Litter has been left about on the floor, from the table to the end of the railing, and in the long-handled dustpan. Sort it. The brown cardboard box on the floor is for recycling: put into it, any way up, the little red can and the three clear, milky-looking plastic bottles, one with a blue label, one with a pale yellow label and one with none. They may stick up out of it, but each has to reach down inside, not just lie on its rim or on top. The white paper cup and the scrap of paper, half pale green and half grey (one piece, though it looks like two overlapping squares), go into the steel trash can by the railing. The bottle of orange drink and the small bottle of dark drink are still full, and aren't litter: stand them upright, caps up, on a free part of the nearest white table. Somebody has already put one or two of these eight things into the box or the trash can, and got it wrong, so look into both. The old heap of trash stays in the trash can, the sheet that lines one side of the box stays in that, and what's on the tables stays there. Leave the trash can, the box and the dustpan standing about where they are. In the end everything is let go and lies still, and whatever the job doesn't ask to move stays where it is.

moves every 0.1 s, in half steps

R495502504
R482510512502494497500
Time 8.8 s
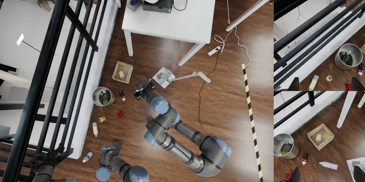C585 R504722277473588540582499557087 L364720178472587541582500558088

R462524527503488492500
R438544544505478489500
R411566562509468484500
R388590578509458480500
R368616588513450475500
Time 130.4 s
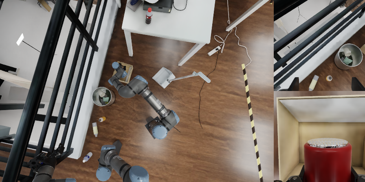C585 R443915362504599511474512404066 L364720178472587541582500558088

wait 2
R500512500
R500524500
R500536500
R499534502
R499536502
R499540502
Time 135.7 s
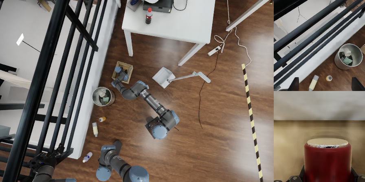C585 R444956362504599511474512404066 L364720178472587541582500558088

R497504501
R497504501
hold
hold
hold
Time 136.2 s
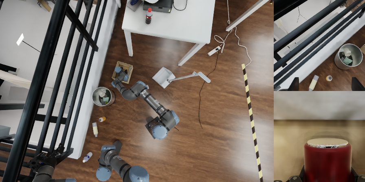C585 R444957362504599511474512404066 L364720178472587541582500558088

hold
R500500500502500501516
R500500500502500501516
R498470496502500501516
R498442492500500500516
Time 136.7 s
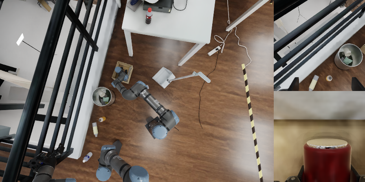C585 R444956362503599512474512404076 L364720178472587541582500558088

R495398489500500500512
R492362490
R496340481500498500505
R501328474501498498505
R512326462500494493505
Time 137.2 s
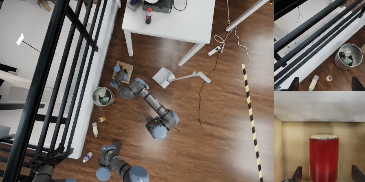C585 R443938359504599511475512404084 L364720178472587541582500558088

R523326450501490488500
R521368459502492490500
R533376445501486484500
R543380435502482480500
R558382416502478472500
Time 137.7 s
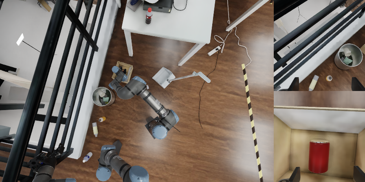C585 R447917351510599512481514403087 L364720178472587541582500558088

R570382403504474466500
R580384392502470462500
R586388387501468460500
R581396393499470463500
R577406403498472464500
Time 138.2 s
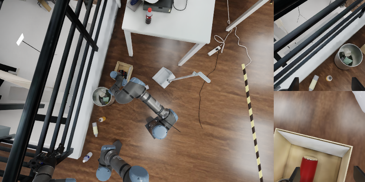C585 R459901336526595516499516401087 L364720178472587541582500558088

R556430429498480474500
R536452455500488483500
R522472476500492490500
R511484488501496496500
R505490496
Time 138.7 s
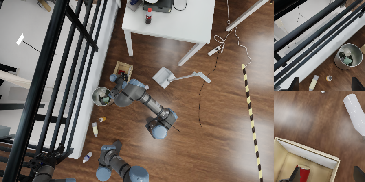C585 R464894328534593517507516401087 L364720178472587541582500558088

R503492499
R500494500
hold
hold
hold
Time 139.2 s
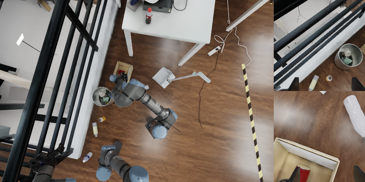C585 R464893328534592518508516402087 L364720178472587541582500558088

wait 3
R510532478497498493500
R538602421493488478500
R585682350488474458500
R583670360489476460500
R627702320488466448500
R605648363491474460500
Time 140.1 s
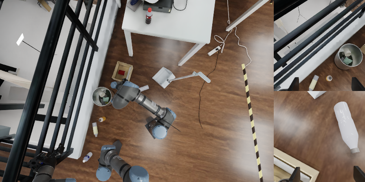C585 R474915311547586518520509402087 L364720178472587541582500558088

R630652352492470455500
R622624373493474461500
R598592405494480469500
R568558437496486481500
R541532465498492489500
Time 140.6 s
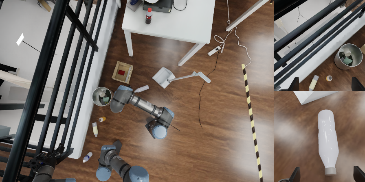C585 R489931294559578521533501405087 L364720178472587541582500558088

R523516482499496494500
R513508492
R509504494
R507502497
R504502498
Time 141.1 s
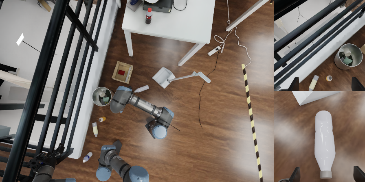C585 R491933293560577522534500406087 L364720178472587541582500558088

hold
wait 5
R505508503
R513518506
R520526509
R523528509
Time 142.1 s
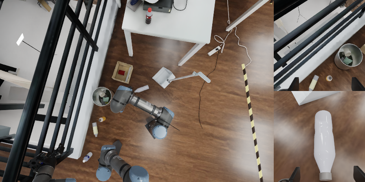C585 R492935293560577522534500406087 L364720178472587541582500558088

R525530510
R528532509
R528536509
R526532508
R528534509
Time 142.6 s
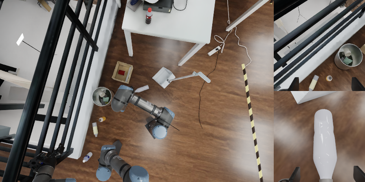C585 R496939294560577522534500406087 L364720178472587541582500558088

R528534509
R529536511
R525532510
R526534511
R528534509
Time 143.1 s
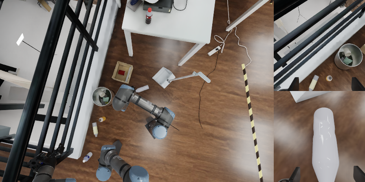C585 R500944296560577522534500406087 L364720178472587541582500558088

R528534509
R526532508
R526530508
R523530509
R521528508
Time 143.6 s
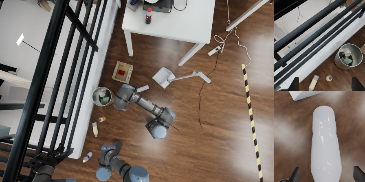C585 R504949297560577522534500406087 L364720178472587541582500558088

R521526508
R520524506
R517520507
R515518506
R514516505
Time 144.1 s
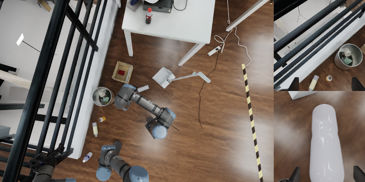C585 R506952298560577522534500406087 L364720178472587541582500558088

R512516504
R512514504
R509514504
R509512504
R509512504
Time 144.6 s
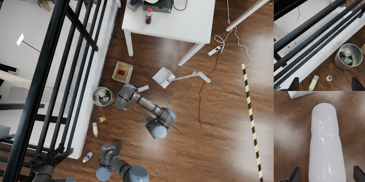C585 R508954298560577522534500406087 L364720178472587541582500558088

R508510503
R508508503
R508508503
R506508502
R506508502
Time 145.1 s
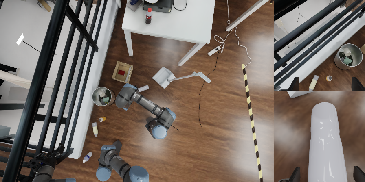C585 R509956299560577522534500406087 L364720178472587541582500558088

R506508502
R506508502
R506506502
R506506502
R506506502
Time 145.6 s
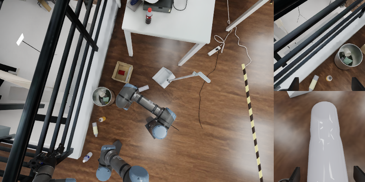C585 R510956299560577522534500406087 L364720178472587541582500558088

R505506503
R505506503
R503506502500500500460
R503504502500500500460
R502502501500500500460
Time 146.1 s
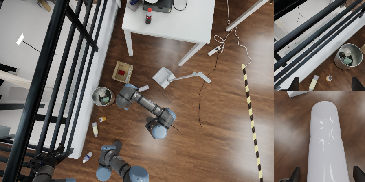C585 R510957299560577522534500406079 L364720178472587541582500558088

hold
R502500501500500500460
R500500500500500500460
R500500500500500500460
R500500500500500500460
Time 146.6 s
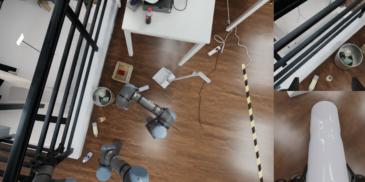C585 R510957299560577522534500406059 L364720178472587541582500558088

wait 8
R500470500
R500438500
R491394513505504503490
R481362528511508508490
R468344546522516513490
R459336562529520518490
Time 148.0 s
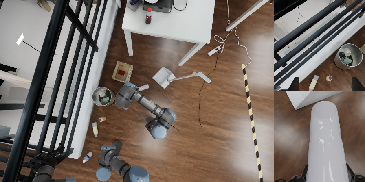C585 R509942302559577523531505405059 L364720178472587541582500558088

R465372554526518515490
R459374562528520519490
R455372568531524522490
R447362580535528527490
R441352588538530529490
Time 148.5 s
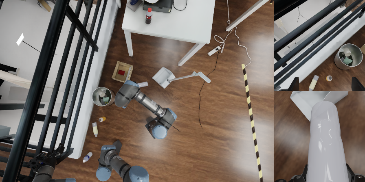C585 R502923312554579529518522404059 L364720178472587541582500558088

R454382570530524523490
R453380572532524524490
R450376575532526527490
R446364582536528530490
R442354591536530532490
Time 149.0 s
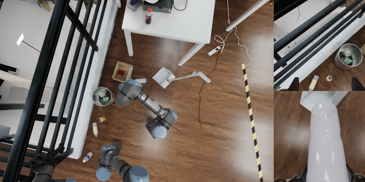C585 R495904323547581536501540408059 L364720178472587541582500558088

R454384570528524527490
R457392565526522525490
R461398560523522523490
R471424545517516517490
R480444532514512512490
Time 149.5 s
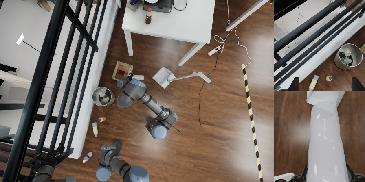C585 R488888333542581541485551415059 L364720178472587541582500558088

R487466518507506507490
R492480511505504503490
R495488507
R497492505
R498496503
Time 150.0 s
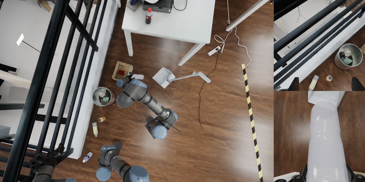C585 R487885334541581542482552417059 L364720178472587541582500558088

hold
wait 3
R495502504502502504490
R483506517509508511490
R464512541519520525490
R444520566530532541490
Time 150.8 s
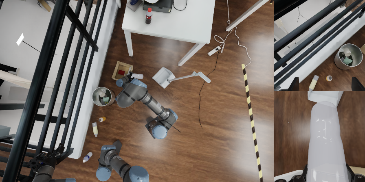C585 R485885337539581544476555420059 L364720178472587541582500558088

R426526590539546556490
R411526611547558572490
R401524629554566584490
R399518639557572593490
R402512644559574602490
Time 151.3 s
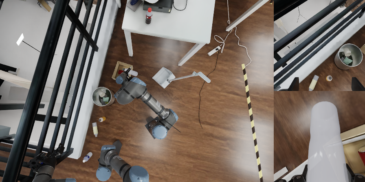C585 R471888354523580556435555448059 L364720178472587541582500558088

R412504641556574605490
R422498633552570604490
R437492619547562601490
R448490603539554591490
R463490581532544576490
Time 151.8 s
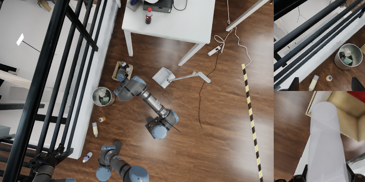C585 R460887374506570571403520488059 L364720178472587541582500558088

R474492558523532558490
R485496536515520537490
R494500520508512523490
R499504509505506511490
R501506503
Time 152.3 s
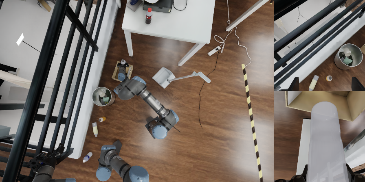C585 R457886379500564577400501500059 L364720178472587541582500558088

R500506500
R501506498
R501506498
R501504498
hold
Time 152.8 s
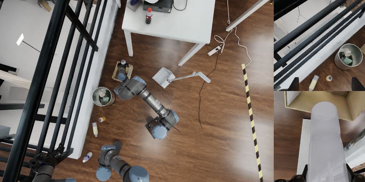C585 R457887380500564577400500500059 L364720178472587541582500558088

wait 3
R500510500
R500522500
R500534500
R500534500
R500538500
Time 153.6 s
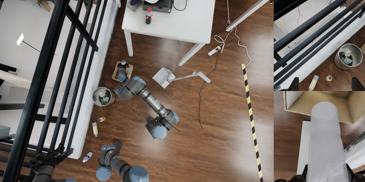C585 R457890379500564577400500500059 L364720178472587541582500558088

R500540500
R500544500
R500538500
R500540500
R500542500
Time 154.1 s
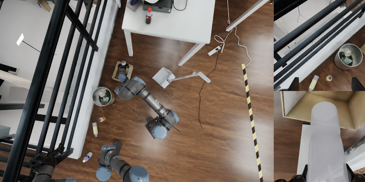C585 R458896379500564577400500500059 L364720178472587541582500558088

R500544500
R500538500
R498540499
R500540500
R499544502
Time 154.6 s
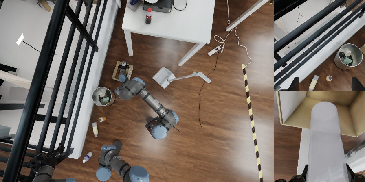C585 R457902379500564577400500500059 L364720178472587541582500558088

R499538502
R499540502
R500542500
R500544500
R500538500
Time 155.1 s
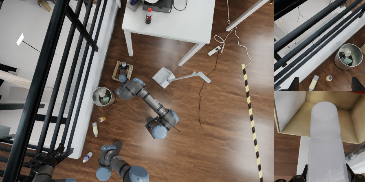C585 R457908379500564577400500500059 L364720178472587541582500558088

R500540500
R500542500
R500544500
R500540500
R500538500
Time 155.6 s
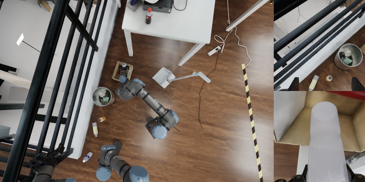C585 R457914379500564577400500500059 L364720178472587541582500558088

R500536500
R500534500
R500532500
R500530500
R500524500
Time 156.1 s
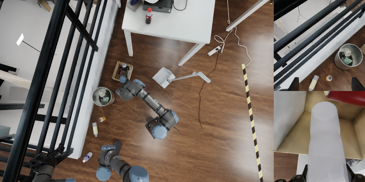C585 R457919379500564577400500500059 L364720178472587541582500558088

R500522500
R500520500
R500520500
R500518500
R500518500
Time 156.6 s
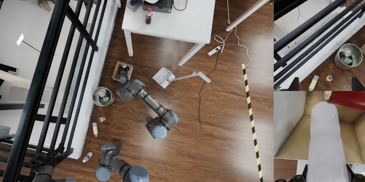C585 R457922379500564577400500500059 L364720178472587541582500558088

R500516500
R500514500
R500514500
R500512500
R500512500
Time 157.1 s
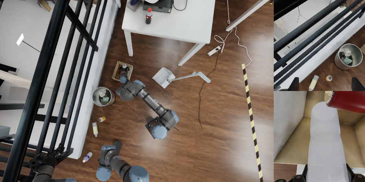C585 R457925379500564577400500500059 L364720178472587541582500558088

R500510500
R500510500
R502508501
R501508503
R501508503
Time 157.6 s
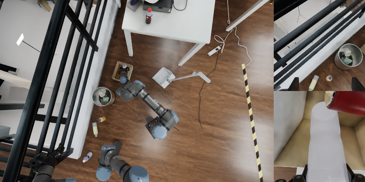C585 R457926379500564577400500500059 L364720178472587541582500558088

R502508501
R500508500
R500508500
R500508500
R500508500
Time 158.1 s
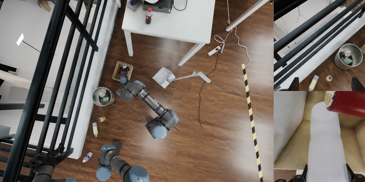C585 R457927379500564577400500500059 L364720178472587541582500558088

R502506501
R502504501
hold
hold
hold
R502502501499500502516
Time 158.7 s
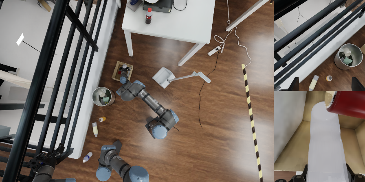C585 R457928379500564577400500500059 L364720178472587541582500558088

R502502501499500502516
R500482476499500502516
R500460451500500500516
R494432418497496498494
R485406392495492497482
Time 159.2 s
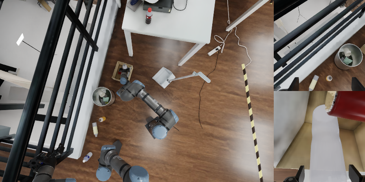C585 R458925374500565576400500500075 L364720178472587541582500558088

R474392372490486493483
R465386361485480490483
R470410392487482491500
R463410389485478490500
R459410384484474489500
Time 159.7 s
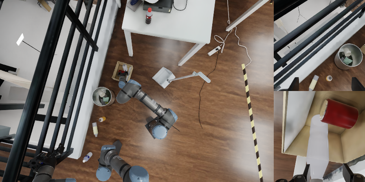C585 R453910356497570572401504491057 L364720178472587541582500558088

R451402374480468486500
R445394362479464485500
R456416392484470489500
R456416389482468490500
R453414385482466490500
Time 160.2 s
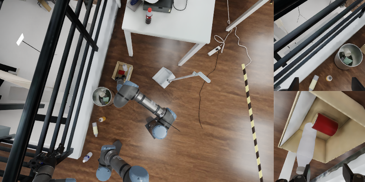C585 R446897339490577563404509474057 L364720178472587541582500558088

R448406371481464489500
R443396361481460489500
R456418392484468491500
R456416389486466493500
R455414383485466494500
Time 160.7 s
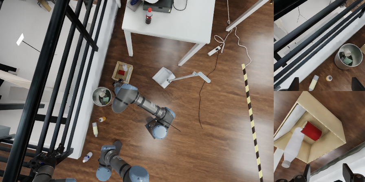C585 R439884321483583554411510457057 L364720178472587541582500558088

R448406371483462493500
R443396361483458493500
R457418390486466495500
R457416387488464496500
R455414383488464496500
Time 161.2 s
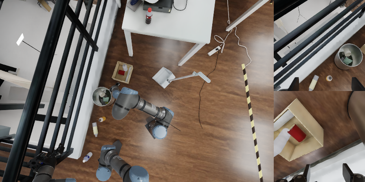C585 R432871303477587543421509440057 L364720178472587541582500558088

R450406373487460498500
R445398362487456498500
R457418390488466499500
R457416387490464500500
R455414383489462502500
